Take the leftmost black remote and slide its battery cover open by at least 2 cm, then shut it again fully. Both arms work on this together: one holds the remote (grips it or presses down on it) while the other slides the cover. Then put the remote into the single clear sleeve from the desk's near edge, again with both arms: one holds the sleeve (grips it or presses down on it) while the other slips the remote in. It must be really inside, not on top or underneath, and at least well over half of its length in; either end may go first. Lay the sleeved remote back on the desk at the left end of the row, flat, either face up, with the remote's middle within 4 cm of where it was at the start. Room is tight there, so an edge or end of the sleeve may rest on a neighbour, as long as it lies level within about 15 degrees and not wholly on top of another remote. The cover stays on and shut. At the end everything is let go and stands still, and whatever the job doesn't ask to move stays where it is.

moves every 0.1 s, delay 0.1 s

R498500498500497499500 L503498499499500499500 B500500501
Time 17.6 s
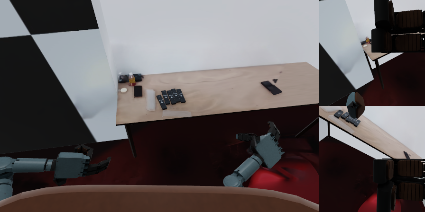C547 R611659350476573564403490476145e604624253 L411673329469545584595510530147e393628247 E500547

R500499497500496498500 L505500493497501499500
R495499492500490495493 L511495490496502497491
R490498489501484492493 L517491487495503495491
R488498485500481491492 L525486485494504493491
R486498484500479490494 L530483483492505492493
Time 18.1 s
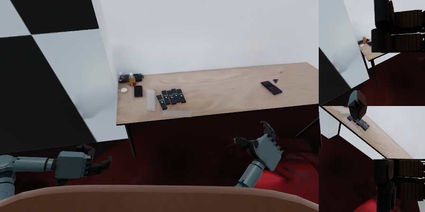C547 R605658346470575558410497457135e612623248 L417668326475551582596505527135e395628248 E500547

R486498484500478489492 L533480481492506491489
R486498484500478489494 L536479480492506490492
R486497484500478490491 L536479481491506490490
R485497485500478490495 L536478481491506490492
R486497485501478489493 L536478481492506490488
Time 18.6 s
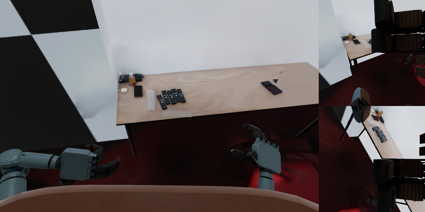C547 R593657337462582543437512423116e630618241 L436656317494566575598490517113e403628250 E500547

R486497486501478489494 L536478481492505490492e512500497
R486497487500478489491 L536478481491505490490e510500496
R486496487501478489494 L536480480491506490492
R486496487501478490493 L536479481492506490489
R485497487501479490495 L536478481492506490492
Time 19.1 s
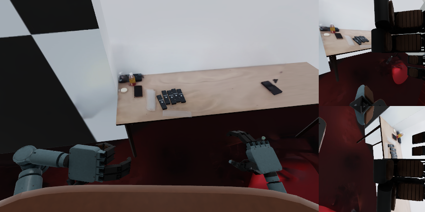C547 R582657328463589527479520404099e644608244 L456642309515576564595472510090e411627250 E500547

R485496488501479489491 L536478481492506490489e515498495
R485495488501478489494 L537478481491506490492e514498494
R485495488501478490493 L536480480491506490490
R485496489501478490494 L536479480492506490492
R485495490501478490491 L537478481491506490489
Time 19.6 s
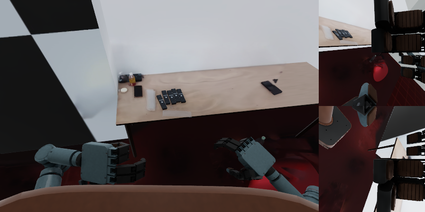C547 R571656318472595512525520405081e652598252 L476628300537578551589454505068e422625249 E500547

R484495490501478490494 L537478481491506490492
R484495490502478489493 L535479481492506490490
R483494490502479489494 L533481482492505491493
R485494492501481491494 L527485485493504493494
R486495493501482493500 L521488487494504494500e507497494
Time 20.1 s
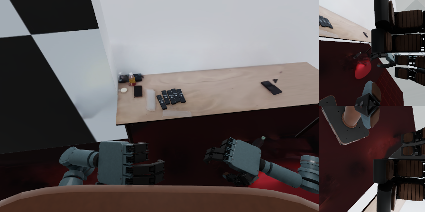C547 R561655310487599503565511425063e653589263 L494615292556575536579439504048e434621246 E500547

R491496497502488495500 L514494491496503496500e500500496
R495497500502493497500 L508498493497502499500
R499498501500497498500 L503501495
R501498503e500495505 L501503497
R502498504 L500504497
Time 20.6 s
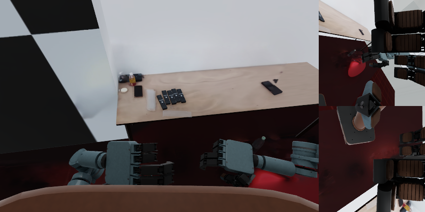C547 R556654307494600502578506438060e651585271 L500612289561573530576435505045e436620245 E500547

R502498503 L499504497
R501498503 L499503497
R501498503 L500503497
R501499502 L500502499
hold
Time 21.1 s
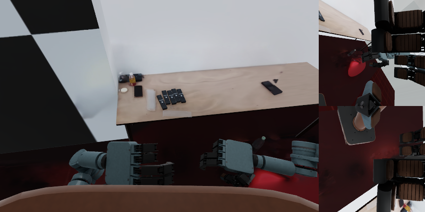C547 R557654307494600501578506437060e651584272 L500612289561574530576435505045e437620245 E500547

B504498504
B509496507
B513494510
B516492510
B517491511
B517491512
B517491512
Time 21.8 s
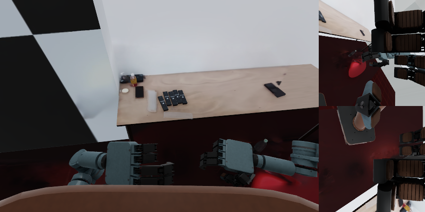C547 R557654308494600502578506437060e651584272 L500612289561574530576435505045e436620245 E500547

B517491512
B517491512
B517491512
B517491512
B517491512
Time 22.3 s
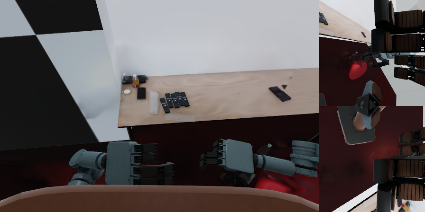C547 R557654308494600502578506437060e651584271 L500612289561574530576435505045e436620245 E500547

B516491512
B516490512
B516491512
B517491512
B517491512
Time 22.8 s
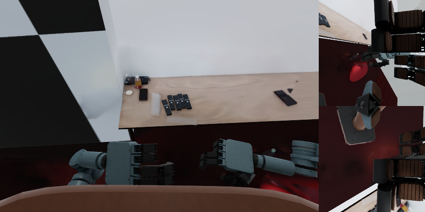C547 R557654308494600502578506437060e651584272 L500612289561574530576435505045e436620245 E500547

B517491512
B517491513
B517491513
B517491512
B517490512
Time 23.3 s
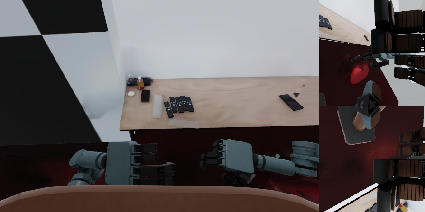C547 R557654308494600502578506437060e651584271 L500612289561574530576435505045e437620245 E500547

B517490512
B516490512
B517491512
B516491512
B517491512
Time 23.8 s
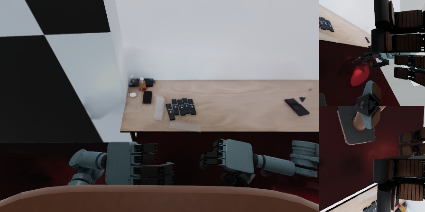C547 R557654308494600502578506437060e651584272 L500612289561574530576435505045e437620245 E500547

B517491512
B517491512
B517491512
B517491512
B516491512
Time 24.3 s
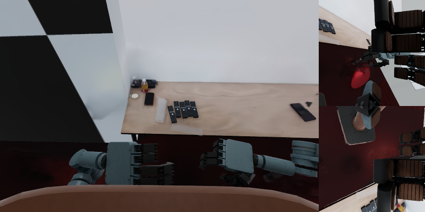C547 R557654308494600502578506437060e651584272 L500612289561574530576435505045e436620245 E500547

B516491513
B516491513
B517491512
B517491512
B517491512
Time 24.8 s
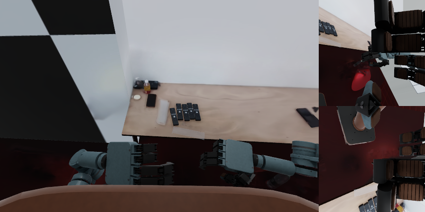C547 R557654308494600502578506437060e651584272 L500612289561574530576435505045e436620245 E500547

B517491512
B517491512
B516490512
B516490512
B516490512
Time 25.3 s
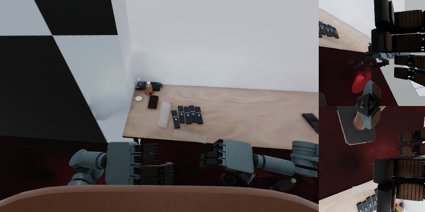C547 R557654308494600502578506437060e651584272 L500612289561574530576435505045e436620245 E500547

B517491512
B517491512
B517491512
B517491512
B517491512
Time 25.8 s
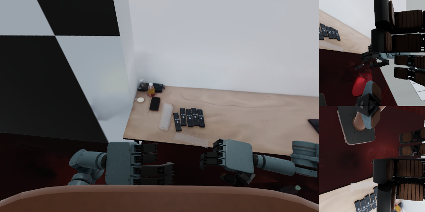C547 R557654308494600502578506437060e651584272 L500612289561574530576435505045e436620245 E500547

B517491512
B516491513
B516491512
B516491512
B516491512
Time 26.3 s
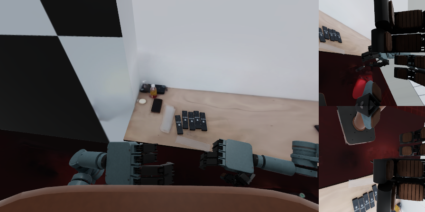C547 R557654308494600502578506437060e651584272 L500612289561574530576435505045e436620245 E500547

B517491512
B517490512
B517490512
B517490513
B517491512
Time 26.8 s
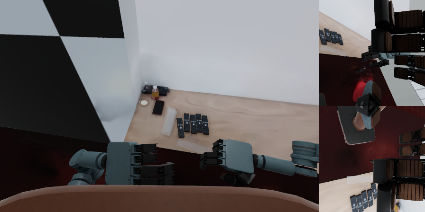C547 R557654308494600502578506437060e651584271 L500612289561574530576435505045e436620245 E500547

B516491512
B516491512
B516491512
B516491512
B517491512
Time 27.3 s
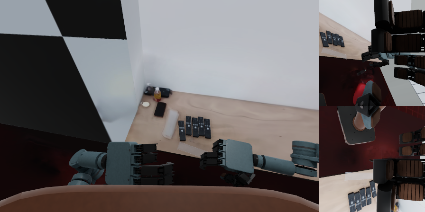C547 R557654308494600502578506437060e651584272 L500612289561574530576435505045e436620245 E500547

B517491512
B517491512
B517490513
B516490513
B516490512
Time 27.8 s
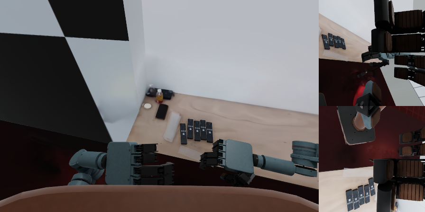C547 R557654308494600502578506437060e651584271 L500612289561574530576435505045e436620245 E500547

B516491512
B516491512
B517491512
B517491512
B517491512
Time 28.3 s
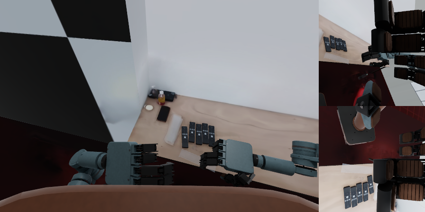C547 R557654308494600502578506437060e651584271 L500612289561574530576435505045e436620245 E500547

B517491512
B516491512
B516491512
B516490512
B516490512
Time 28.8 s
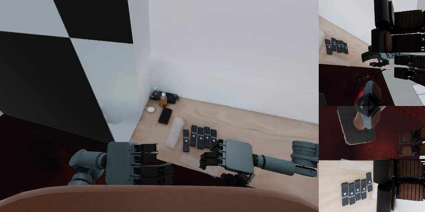C547 R557654308494600502578506437060e651584272 L500612289561574530576435505045e437620245 E500547

B516490512
B517491512
B517491512
B517491512
B516491512
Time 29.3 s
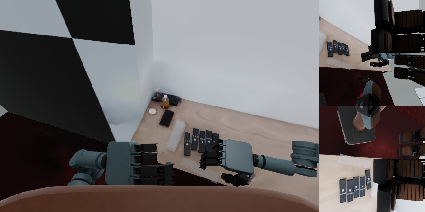C547 R557654308494600502578506437060e651584271 L500612289561574530576435505045e436620245 E500547

B516491512
B516491512
B516491512
B517491512
B517491513
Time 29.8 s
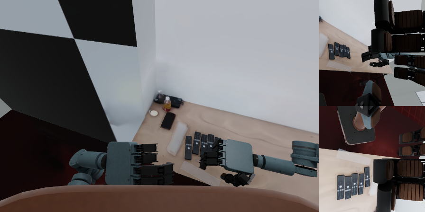C547 R557654308494600502578506437060e651584272 L500612289561574530576435505045e436620245 E500547

B516491512
B516491512
B516491512
B516491512
B517491512
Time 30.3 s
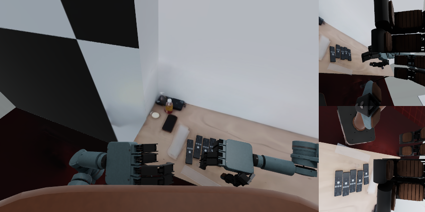C547 R557654308494600502578506437060e651584272 L500612289561574530576435505045e436620245 E500547

B517491512
B517491513
B517491512
B517491512
B517492512
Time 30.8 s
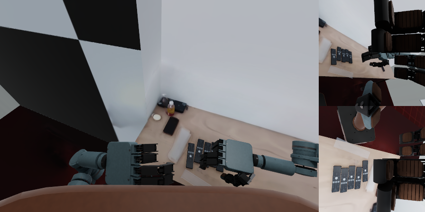C547 R557654308494600502578506437060e651584272 L500612289561574530576435505045e436620245 E500547

B517492512
B517492512
B517492512
B517492512
B517492512
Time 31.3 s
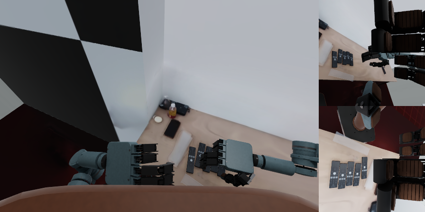C547 R557654308494600502578506437060e651584272 L500612289561574530576435505045e436620245 E500547

B517492512
B517492512
B517492512
B517492512
B517492512
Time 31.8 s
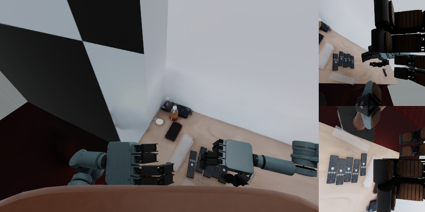C547 R557654308494600502578506437060e651584272 L500612289561574530576435505045e436620245 E500547

B517492512
B517492513
B517492513
B517493512
B517493512
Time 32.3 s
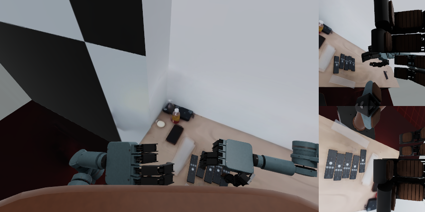C547 R557654308494600502578506437060e651584272 L500612289561574530576435505045e436620245 E500547

B518493512
B518492512
B518492512
B517492512
B517492512
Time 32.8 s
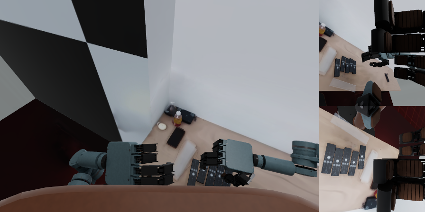C547 R557654308494600502578506437060e651584271 L500612289561574530576435505045e436620245 E500547

B517492512
B517492512
B517492512
B517492512
B517492512
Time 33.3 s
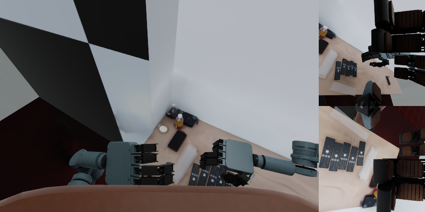C547 R557654308494600502578506437060e651584272 L500612289561574530576435505045e436620245 E500547

B517492512
B517492512
B517492512
B518492513
B518492512
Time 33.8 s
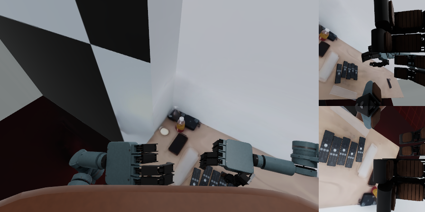C547 R557654308494600502578506437060e651584272 L500612289561574530576435505045e436620245 E500547

B518492512
B517492512
B513494509
B508497506
hold
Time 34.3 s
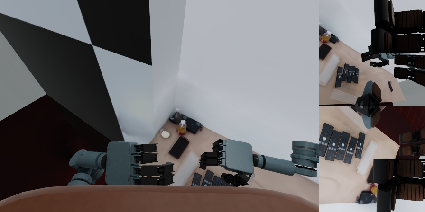C547 R557654308494600502578506437060e651584271 L500612289561574530576435505045e436620244 E500547

hold
hold
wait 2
R500507500e500508499 L500507499e500507500
R500514500e500515499 L500515500e500514500
R500518500e500518500 L500518500e500518501
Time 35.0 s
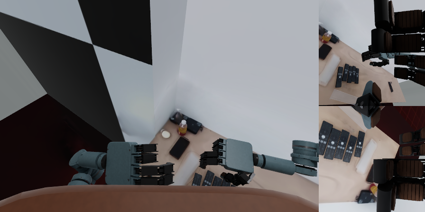C547 R556653308494600502578506437060e651584271 L500613288561574529576435505045e436620245 E500547

R500518500e500518500 L500518500e500518501
R500518500e500518500 L500518500e500518501
R500518500e500517500 L500517500e500518501
R501518500e500517500 L500518500e500518501
R501518500e500518500 L500518500e500518501
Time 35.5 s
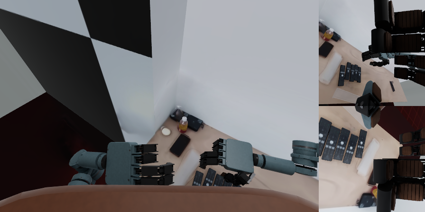C547 R556654308494600502578506437060e651584271 L500613288561574529576435505045e436620244 E500547

R500518500e500518500 L500518500e500518501
R500517500e500518500 L500518500e500518501
R500517500e500518500 L500517500e500518501
R500518500e500518500 L500517500e500518501
R500518500e500518500 L500518500e500517501
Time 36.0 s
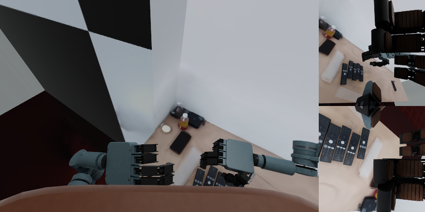C547 R557654308494600502578506437060e651584271 L500613288561574529576435505045e436620244 E500547

R500518500e500518500 L500518500e500517501
R500518500e500518500 L500518500e499518501
R500518500e500518500 L500518500e499518501
R500518500e500518500 L500518500e500518501
R500518500e500518500 L500518500e500518501
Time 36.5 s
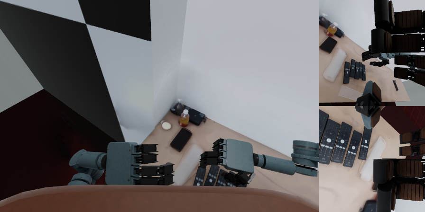C547 R557654308494600502578506437060e651584271 L500613288561574529576435505045e436620244 E500547

R500518500e500518500 L500518500e500518501
R500518500e500517500 L500518500e500518501
R500518500e500518500 L500517500e500518501
R500517500e500518500 L500517500e500517501
R500517500e500517500 L500518500e500517501
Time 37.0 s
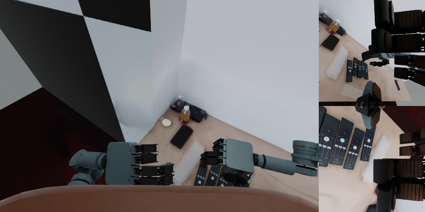C547 R557654308494600502578506437060e651584271 L500613288561574529576435505045e436620244 E500547

R500518500e500518500 L500518500e500518501
R500518500e500518500 L500518500e500518501
R500518500e500518500 L500518500e500518501
R500518500e500518500 L500518500e500518501
R500518500e500518500 L500518500e500518501
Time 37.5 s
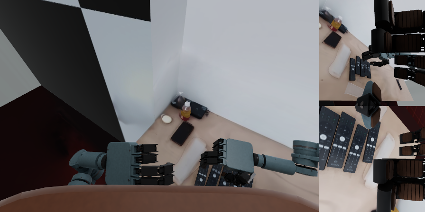C547 R557654308494600502578506437060e651584271 L500613288561574529576435505045e436619244 E500547

R500518499e500518500 L500517500e500518501
R500517500e500517500 L500517500e500518501
R500511500e500512500 L500512500e500512501
R500506500e500506500 L500506500e500506501
R500503500e500503500 L500503500e500503501
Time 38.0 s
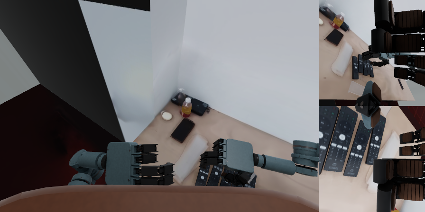C547 R557654308494600502578506437060e651584271 L500613288561574529576435505045e436620244 E500547

R500503500e501503500 L500503500e501504501
R500503500e501503501 L500503500e501505501
R500503500e501503501 L500502500e501506501
R500503500e501503500 L500503500e501504501
R500502500e500503500 L500503500e500503501
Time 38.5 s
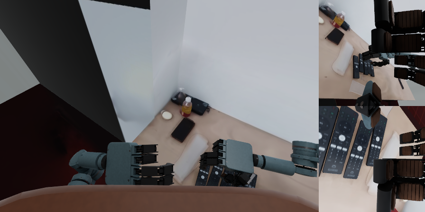C547 R557654308494600501578506437060e651584271 L500613288561574529576435505045e436620244 E500547

R500502500e501503500 L500503500e500504501
R500503500e501503500 L500503500e501504501
R500503500e501503501 L500502500e502505501
R500503500e501503501 L500502500e502506501
R500503501e501504500 L500503501e500505501
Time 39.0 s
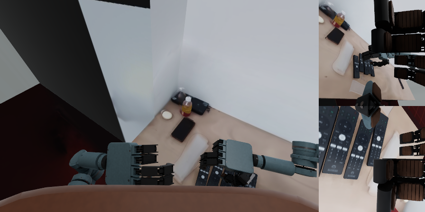C547 R557654308494600501578506437060e651584271 L500613288561574529576435505045e436620244 E500547

R500503500e500503500 L500503500e500503501
R500503500e501503500 L500503500e501504501
R500502500e501503501 L500503500e501505501
R500502500e501503501 L500503500e501506501
R500503501e500503500 L500503500e500504501
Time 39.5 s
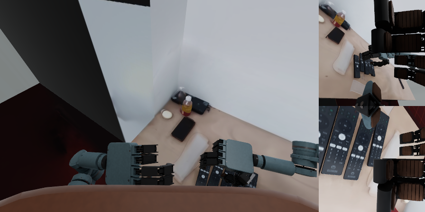C547 R557654308494600502578506437060e651584271 L500613288561574529576435505045e436619244 E500547

Re500502500 Le500502501
Re501501500 Le501501501
Re501500500 Le501501501
Re501500500 Le500502501
Re501500500 Le500502501
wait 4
R498503501
R495507501
